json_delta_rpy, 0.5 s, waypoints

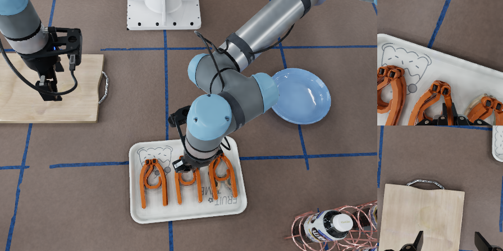R 416 -284 127, 0 0 -100, 100 4 0, 87. L 626 66 34, 0 0 -100, -35 94 0, 11. Camera 857 -12 814, -41 8 -91, 7 100 6

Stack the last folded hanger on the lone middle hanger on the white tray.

{"right": {"position": {"x": 0.1, "y": 0.0, "z": 0.1}, "rotation": {"roll": 0.1, "pitch": 0.0, "yaw": 0.0}, "grip": 1.00}, "left": {"position": {"x": 15.2, "y": 1.7, "z": 43.5}, "rotation": {"roll": 0.0, "pitch": 0.0, "yaw": 0.1}, "grip": 0.65}}
